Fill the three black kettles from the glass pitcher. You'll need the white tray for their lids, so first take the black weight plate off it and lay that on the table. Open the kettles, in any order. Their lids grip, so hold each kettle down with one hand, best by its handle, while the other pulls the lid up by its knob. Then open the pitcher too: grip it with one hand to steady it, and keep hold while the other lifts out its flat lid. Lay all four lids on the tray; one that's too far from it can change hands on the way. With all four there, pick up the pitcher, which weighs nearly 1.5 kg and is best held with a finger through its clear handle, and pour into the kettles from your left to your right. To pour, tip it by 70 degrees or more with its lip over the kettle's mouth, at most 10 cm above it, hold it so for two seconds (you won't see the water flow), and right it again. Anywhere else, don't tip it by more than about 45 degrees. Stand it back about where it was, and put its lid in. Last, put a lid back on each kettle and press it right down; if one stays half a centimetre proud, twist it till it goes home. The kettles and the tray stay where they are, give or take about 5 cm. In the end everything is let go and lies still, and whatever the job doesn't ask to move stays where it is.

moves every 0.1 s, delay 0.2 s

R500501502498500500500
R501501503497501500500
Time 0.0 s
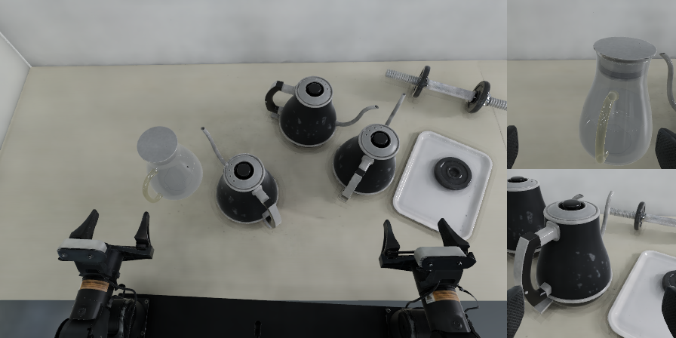C567 R575670291501530595600497500100 L428669297505524597600503494100

R502503508493501500500
R503501513490502500500
R505501521487503499500
R506501527484503499500
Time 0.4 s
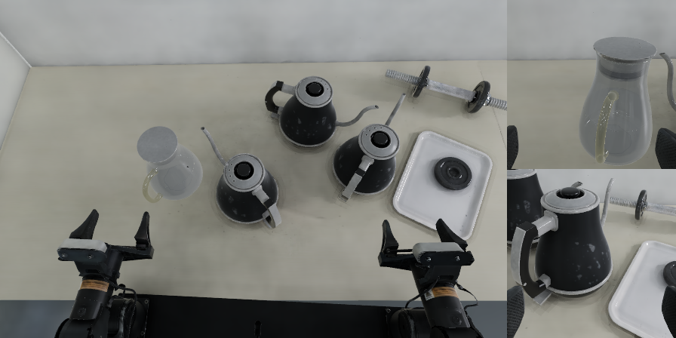C567 R576673292501540592600498500100 L428669297505524597600503494100

R510504531483505499500
R513506534482505498500
R519509535481506498500
R523511535481506497500
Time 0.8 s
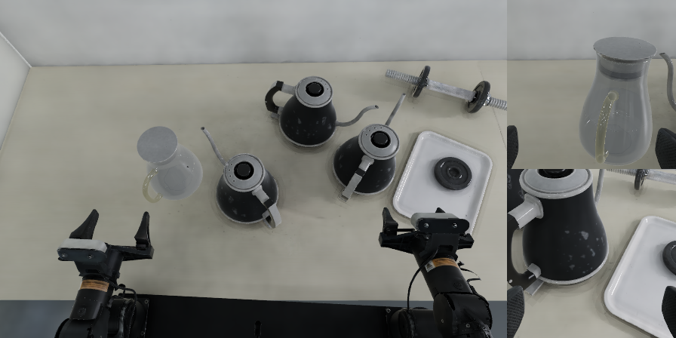C567 R578676300505559581600497496100 L428669297505524597600503494100

R527513533481505497500
R529516530480504499500
R523513522485502499500
R523514520486501500500
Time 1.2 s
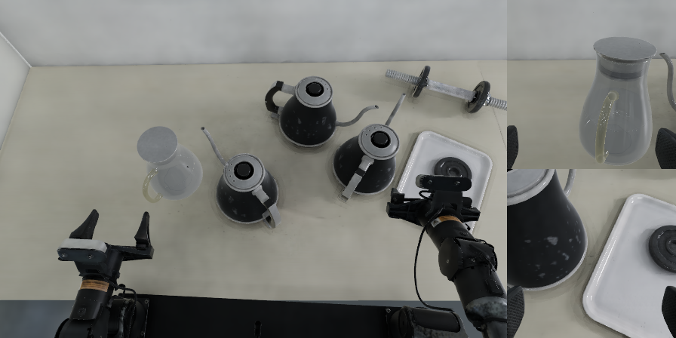C567 R587680311512575565599493490100 L428669297505524597600503494100

R526515521485501501500
R527515520485501501500
R529515520485501502500
R531517520484500503500
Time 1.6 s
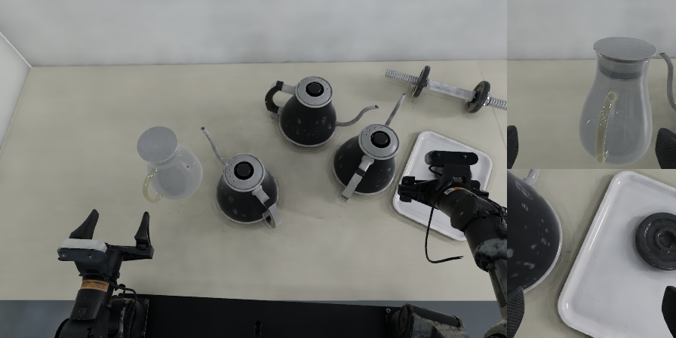C567 R596685317512585551599493489100 L428669297505524597600503494100

R532517520484500503500
R533517519484500503500
R534518518485500503500
R534518516485499503500
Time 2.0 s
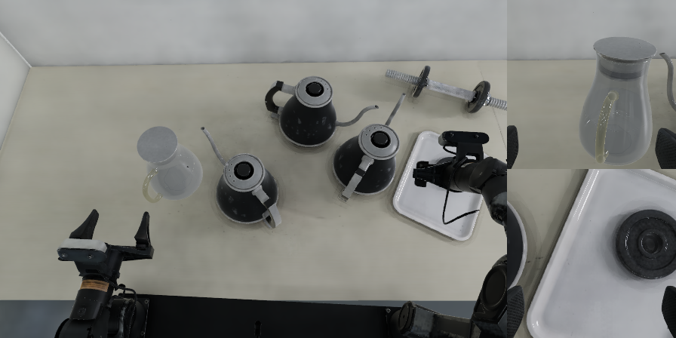C567 R606690325509593536599495488100 L428669297505524597600503494100

R523513510489498502500
R520511507490498502500
R519510507490498502500
R520510507491499502500
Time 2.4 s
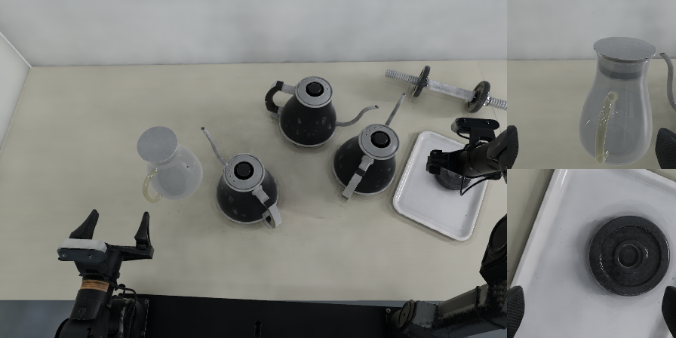C567 R615695330505597524599497488100 L428669297505524597600503494100

R518509506492499502500
R515508504493499501500
R512507503494499501500
R508504500495499501500
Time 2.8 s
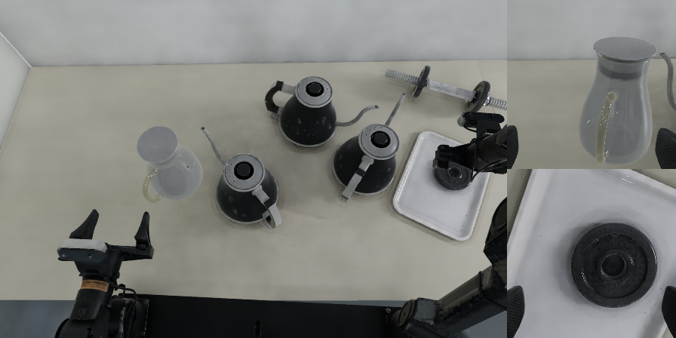C567 R621698333503599516599499489100 L428669297505524597600503494100

R507504499496499501500
R508504500496499500500
R509505501496499500500
R509505501496499501500
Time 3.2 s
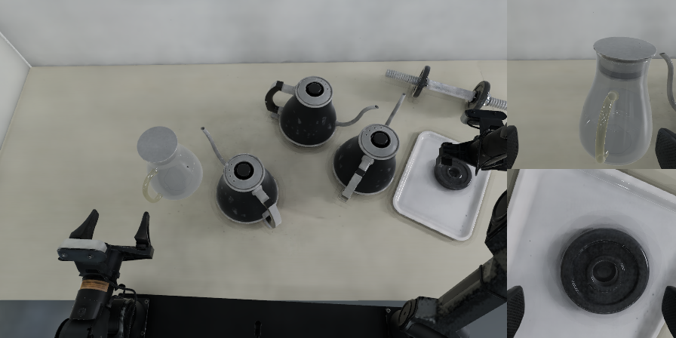C567 R623698334502599514599500489100 L428669297505524597600503494100

R508504500496500501500
R506503499497500500500
R503502498
R502501498
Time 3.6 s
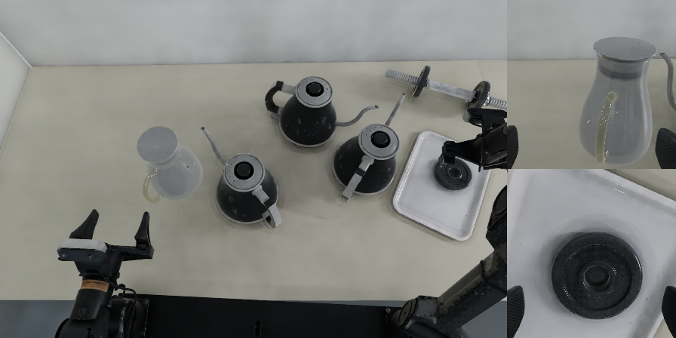C567 R625699335501599511599500489100 L428669297505524597600503494100

R502501498
R502501498
R501501498
hold
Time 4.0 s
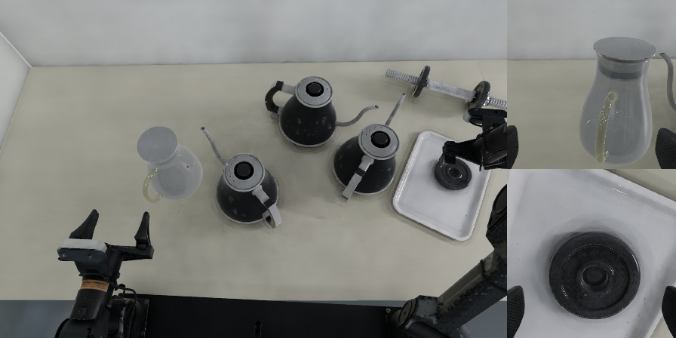C567 R625700335502599510599500489100 L428669297505524597600503494100

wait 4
R501505501
R501510501
R501518501500500500500
R501524502
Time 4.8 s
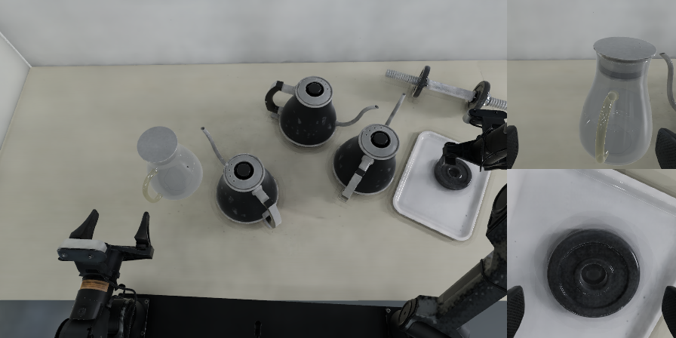C567 R625701334501600509599500489100 L428669297505524597600503494100

R500524502
R500522501
R499518502
R499517502
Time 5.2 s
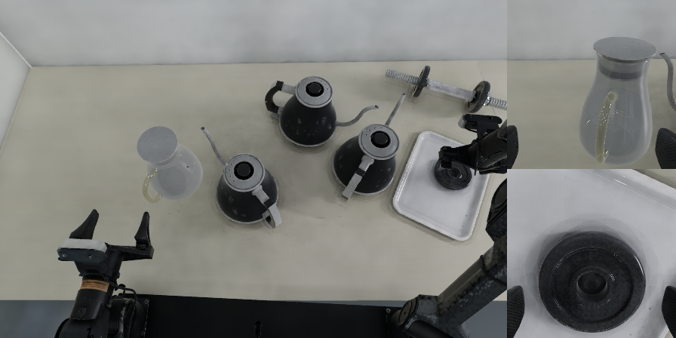C567 R626708334501600508599500489100 L428669297505524597600503494100

R499516502
R498515502
R498510501
R497506501
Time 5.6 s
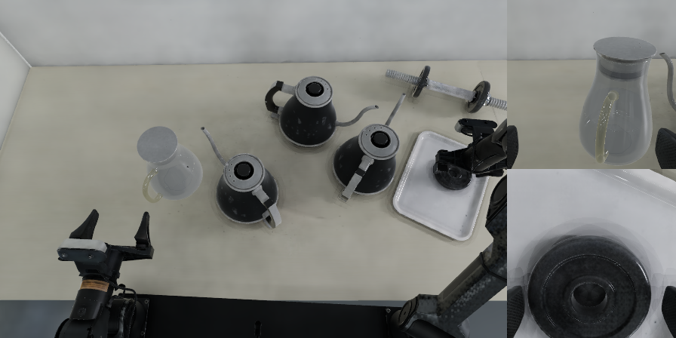C567 R626712334502600508599499488100 L428669297505524597600503494100

R497505501
R498505501
R497505501
R497505501
R498504501
R498501501
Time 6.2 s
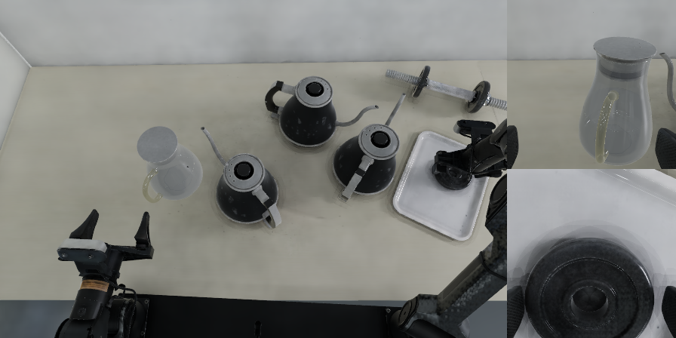C567 R626713334502600509599499489100 L428669297505524597600503494100

R498499501500499501479
R499499501500499501479
R501499500500500500486
R501499500500500500486
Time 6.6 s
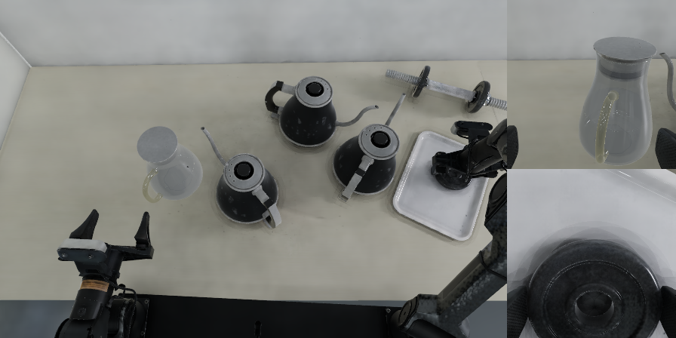C567 R625714334501600509599500490093 L428669297505524597600503494100

R501499500500500500486
R501492500
R501484500
R501475501
R502466502
R503468504
R505472507504501497490
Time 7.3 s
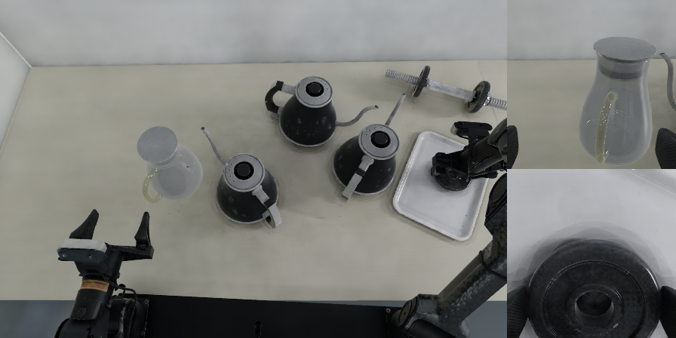C567 R624712333499600505600502490093 L428669297505524597600503494100

R506478507505501497490
R506481507504501497490
R506481507504501497490
R506481506504501497490
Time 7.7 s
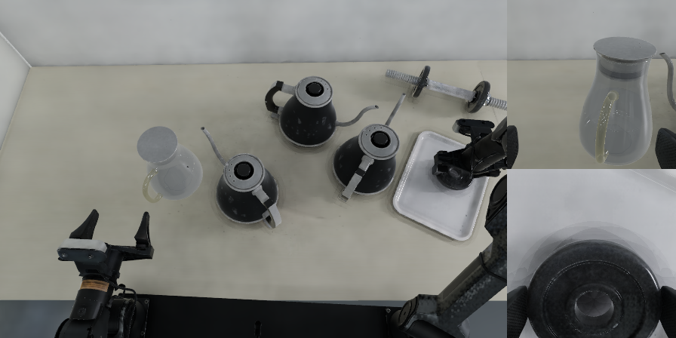C567 R624710333499600505600502490093 L428669297505524597600503494100

R505484506504501498490
R504489504503501498490
R502495502
hold
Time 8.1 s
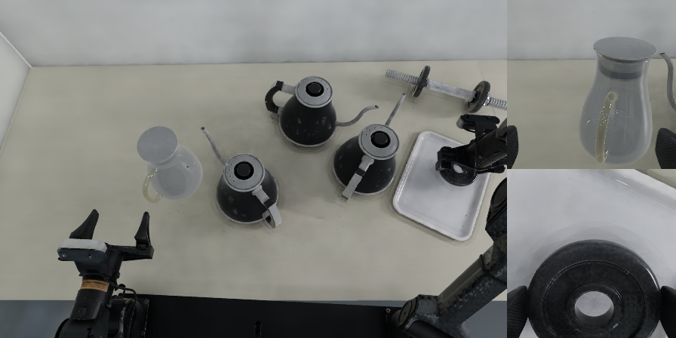C567 R625706335501600509599500490093 L428669297505524597600503494100

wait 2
R502500496
R504500491
R510500479499499501490
R515501468
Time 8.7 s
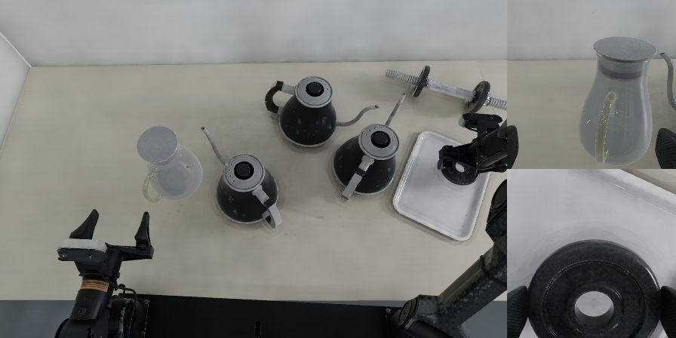C567 R626705334502600509599500489093 L428669297505524597600503494100

R518502461
R519502459
R518502462
R518502463500500500490
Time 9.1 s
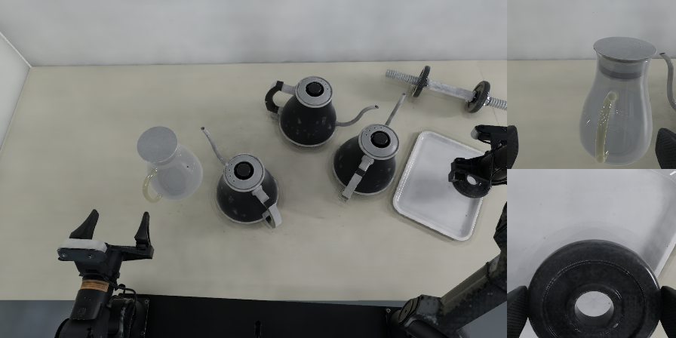C567 R632704322501600507599500489093 L428669297505524597600503494100

R518502463
R518502462
R512503474
R511504474
